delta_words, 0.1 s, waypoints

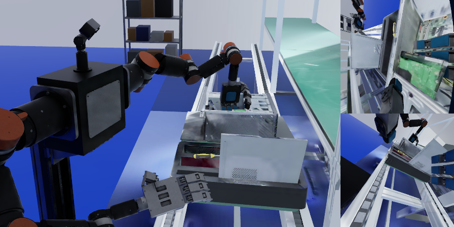R 4 712 1184, 0 62 79, -97 -20 16, 123, tips -101 -39 148, -152 -185 136, -123 -203 134, -93 -219 133. L 381 685 1901, 15 38 -91, -54 80 24, 54, tips -101 61 138, -108 129 141, -81 145 139, -50 154 133. Base. Head 26 43. Camera 935, 0 34 94, 100 0 0

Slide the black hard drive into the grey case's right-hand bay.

R right 1 down 1 away 1 tipaway 0 open 2t500499500i501501501m501502501r501501500 L left 2 ccw 1 close 1t500500500i499501500r500501500 B500500500 E498499
